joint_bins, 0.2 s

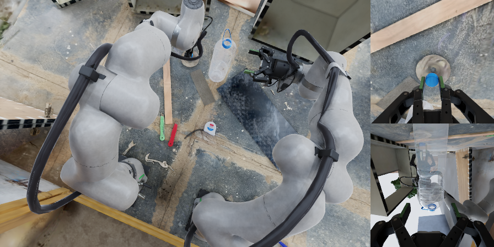R joints -27 53 19 -81 64 84 51, 653 -97 213, -12 99 0, -99 -12 1, 86. L joints -2 37 -2 -97 2 132 -100, 668 168 65, -3 1 -100, 99 10 -3, 29. Camera 191 -10 999, 14 7 -99, 38 -93 -1

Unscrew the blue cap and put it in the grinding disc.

128 128 128 129 128 127 128 255 128 132 128 128 128 131 128 0
